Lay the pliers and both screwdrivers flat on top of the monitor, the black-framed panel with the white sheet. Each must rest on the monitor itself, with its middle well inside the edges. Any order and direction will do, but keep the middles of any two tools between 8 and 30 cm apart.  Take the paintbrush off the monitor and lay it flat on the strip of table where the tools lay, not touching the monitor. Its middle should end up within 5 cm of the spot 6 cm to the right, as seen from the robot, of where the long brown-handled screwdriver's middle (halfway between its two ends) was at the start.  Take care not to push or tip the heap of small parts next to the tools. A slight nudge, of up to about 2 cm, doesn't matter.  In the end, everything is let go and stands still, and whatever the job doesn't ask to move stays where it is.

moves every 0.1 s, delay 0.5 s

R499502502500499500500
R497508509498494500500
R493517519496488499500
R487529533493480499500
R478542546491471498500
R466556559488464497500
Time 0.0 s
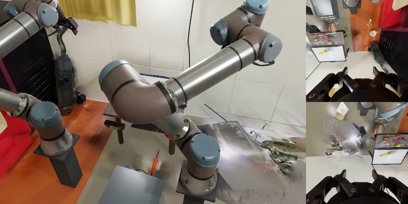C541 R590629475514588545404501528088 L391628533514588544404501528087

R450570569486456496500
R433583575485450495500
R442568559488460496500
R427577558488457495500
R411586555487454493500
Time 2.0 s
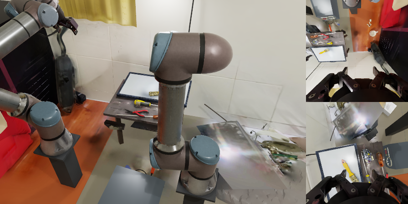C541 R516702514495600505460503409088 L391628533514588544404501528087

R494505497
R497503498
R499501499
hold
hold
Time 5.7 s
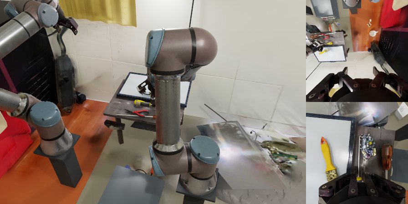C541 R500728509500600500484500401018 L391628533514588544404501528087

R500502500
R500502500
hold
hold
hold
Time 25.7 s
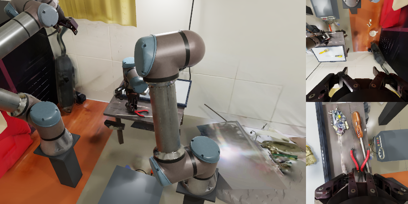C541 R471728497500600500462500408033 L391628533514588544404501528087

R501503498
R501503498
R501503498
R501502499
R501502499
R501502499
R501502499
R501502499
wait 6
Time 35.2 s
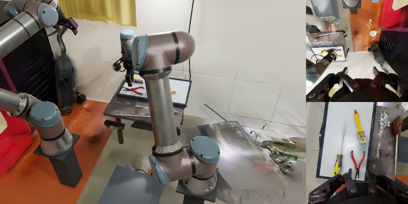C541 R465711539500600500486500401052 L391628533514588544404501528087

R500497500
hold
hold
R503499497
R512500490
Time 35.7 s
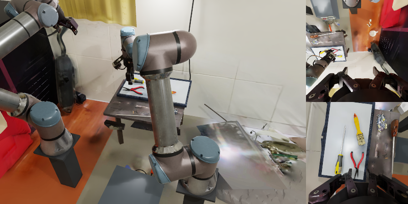C541 R466708538500600500486500401052 L391628533514588544404501528087

R524503478
R539506463
R552509446
R562513430
R568518416
R570522406
R567525400
R561527399
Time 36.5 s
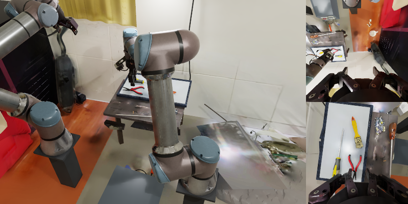C541 R469708535500600500486500401052 L391628533514588544404501528087

R552527404
R542525417
R530520436
R519514458
R511508475
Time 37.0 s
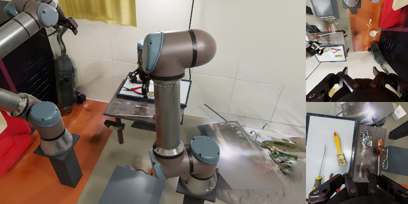C541 R490713509500600500486500401052 L391628533514588544404501528087

R506504487
R503502494
R501501497
hold
hold
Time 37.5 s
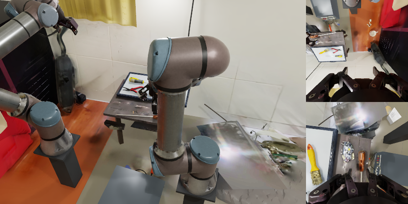C541 R502720487500600500486500401052 L391628533514588544404501528087

hold
hold
R500503500
R500506500
R500509500
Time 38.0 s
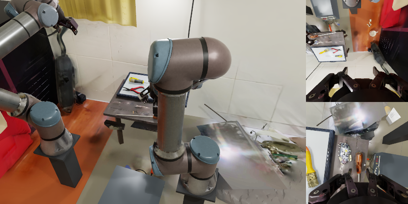C541 R503720484500600500486500401052 L391628533514588544404501528087

R500511500
R500511500
R500511500
R500510499
R500509499
R500509499
R500508499
R500507500
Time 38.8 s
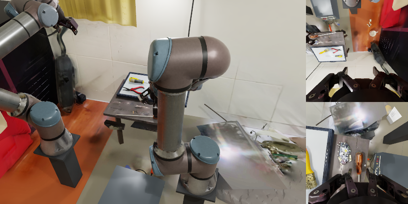C541 R503723484500600501486501401052 L391628533514588544404501528087

R500506500
R500506500
R500505499
R500505499
R500505499
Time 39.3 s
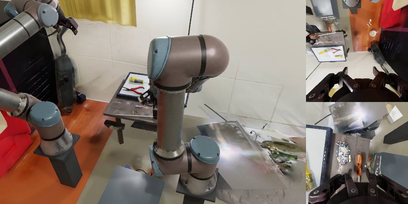C541 R503725484500600501486501401052 L391628533514588544404501528087

R500505500
R500505500
R500505500
R500505500
R500505500
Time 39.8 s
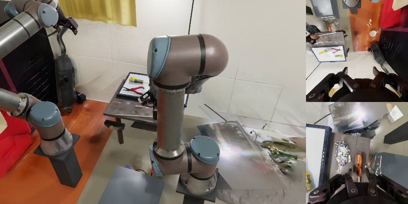C541 R503726484500600501486501401052 L391628533514588544404501528087

R500505500
R500504499
R500503499
R500502499
hold
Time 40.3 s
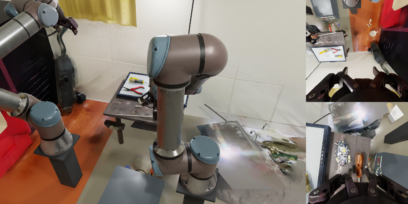C541 R503728484500600501486501401052 L391628533514588544404501528087

hold
R500501500499500500460
R500501500499500500460
R500500500499500500460
hold
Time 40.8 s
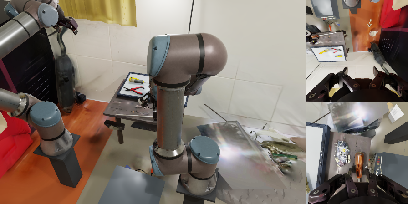C541 R503728484500600501486501401052 L391628533514588544404501528087

R499499501500500500460
R499499501500500500474
R499496501500500500476
R500494501500500500476
R500483502500501500476
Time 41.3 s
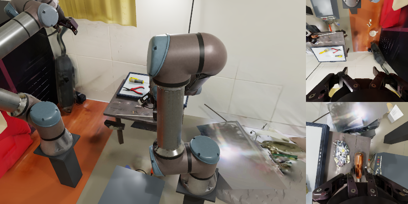C541 R503729484500600500486500401034 L391628533514588544404501528087

R500472502
R502460506
R503451509
R505445512
R506441514
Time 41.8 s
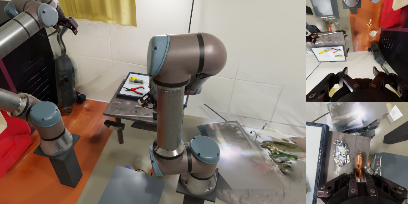C541 R503729483500600499486499401025 L391628533514588544404501528087

R506449512
R505457510
R504471507
R502482505
R501489503
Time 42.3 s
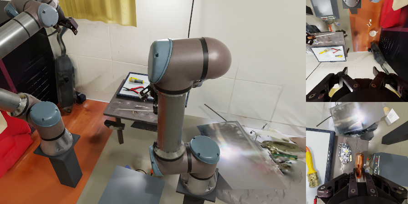C541 R504718485500600499486499401025 L391628533514588544404501528087

R501494502
R501496502
R501497502
R500497502
R500497502
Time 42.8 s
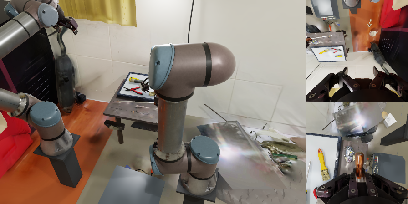C541 R505707487500600499486499401025 L391628533514588544404501528087

R500498501
R500498501
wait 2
R503498510501501500490
R510497534501505500490
R522497569501510500490
R537501606500516500490
R554508635500520500490
R547509612500517500490
R559518619500519500490
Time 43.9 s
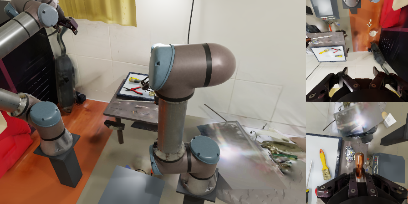C541 R505705488500600499485499401025 L391628533514588544404501528087

R566525615500519500490
R554522589500515500490
R555525583500514500490
R545522563500511500490
R532517544500508500490
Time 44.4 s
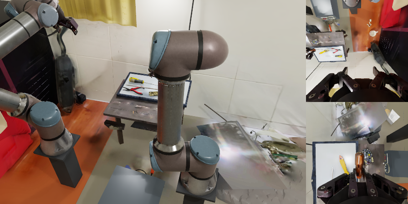C541 R516706517500600500471500404025 L391628533514588544404501528087

R521511528500505500490
R511507515500503500490
R506504507
R503502503
R501501501
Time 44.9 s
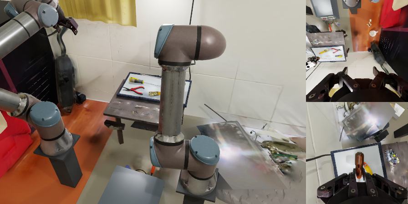C541 R532712545500600500456500410025 L391628533514588544404501528087

hold
hold
hold
R500507501
R500513501
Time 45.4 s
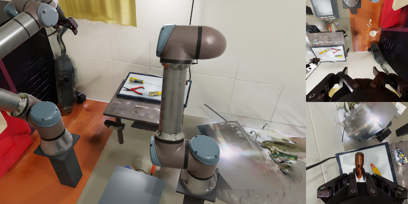C541 R536714550500600500453500412025 L391628533514588544404501528087

R500518501
R500522500
R500525499
R500520499
R500517499
R500513499
R500509498499500500524
R500506498499500500524
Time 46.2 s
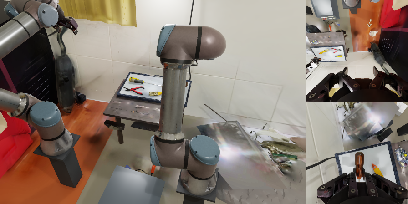C541 R536718550500600500453500412024 L391628533514588544404501528087

R500504498499500500524
R500502499500500500524
R500500499500500500521
R500499499500500500505
R500486499
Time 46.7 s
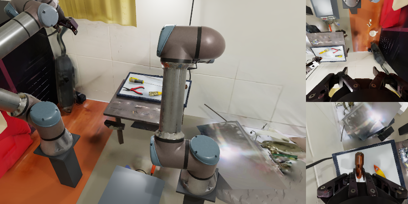C541 R536722550500600500453500412024 L391628533514588544404501528087

R500473499
R496466496
R493462495
R491467493
R490472492
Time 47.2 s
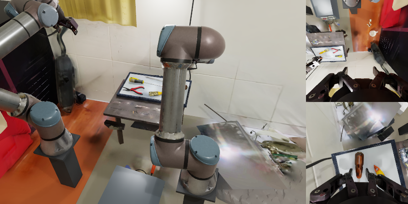C541 R536723550500600500453500412049 L391628533514588544404501528087

R492480494
R494486496
R496491498
R498495499
R499497500
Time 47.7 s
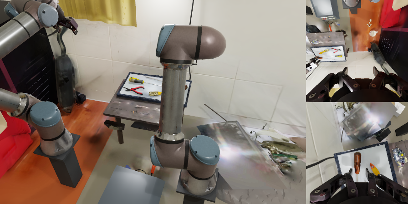C541 R535715549500600500453499412049 L391628533514588544404501528087

hold
hold
hold
hold
R496502498500496500500
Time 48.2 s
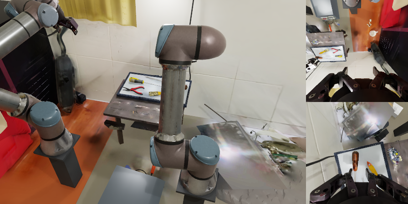C541 R533711547500600500453500412049 L391628533514588544404501528087

R485507490500486500500
R469513479500473500500
R454520466500460500500
R445523457500451500500
R445523454500450500500
R455520460500458500500
R469514471500471500500
R482509481500482500500
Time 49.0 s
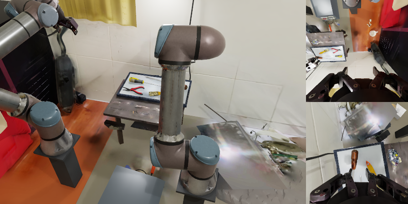C541 R530711546500600500462500407049 L391628533514588544404501528087

R490505489500491500500
R495503494500495500500
R498502497
R499501498
R500501498
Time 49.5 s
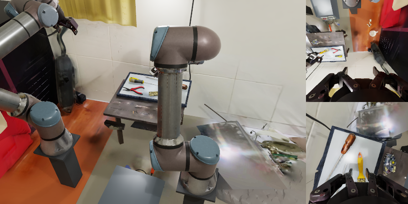C541 R516717534500600500505500400049 L391628533514588544404501528087

hold
hold
hold
hold
R500503500
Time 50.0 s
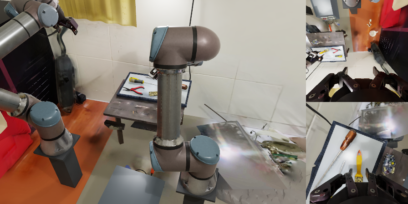C541 R514718533500600500512501401049 L391628533514588544404501528087

R500505500
R500507501
R501509500
R501510500
R501509500
R501508501
R501508501
R501507501
R501507500
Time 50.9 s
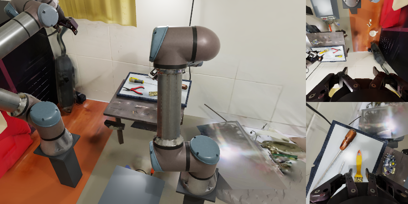C541 R514719533500600501512501401049 L391628533514588544404501528087

R501506500
R501506500
R501506500
R501506500
R501506500
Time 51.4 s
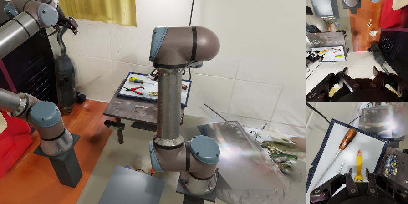C541 R514721533500600501512501401049 L391628533514588544404501528087

R500506500
R500506500
R500506500
R500506500
R500505500
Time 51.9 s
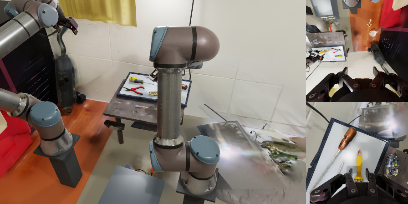C541 R514722533500600501512501401049 L391628533514588544404501528087

R500504500
R500503500
R500502500
R500502500
hold
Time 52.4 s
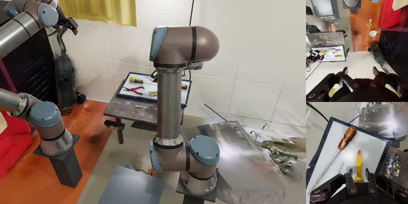C541 R514723533500600501512501401049 L391628533514588544404501528087

hold
hold
hold
hold
hold
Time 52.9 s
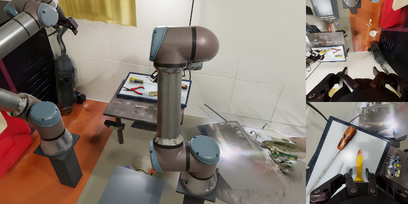C541 R514724533500600500512500401049 L391628533514588544404501528087

R500499500500501500460
R500499500500501500460
R500499500500501500460
hold
R500499500500500500463
R500498500500500500478
R500496500500500500482
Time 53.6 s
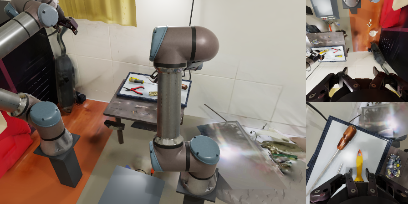C541 R514725533500600500512500401049 L391628533514588544404501528087

R500493500500500500482
R500483500500500500482
R500473500
R498466494
R496462488
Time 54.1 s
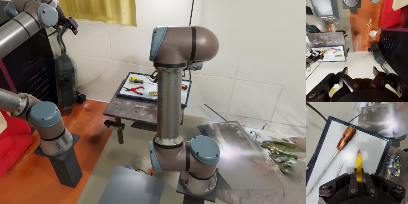C541 R514724533500600500511500401018 L391628533514588544404501528087

R495466486
R494470486
R495480489
R497488492
R498494495
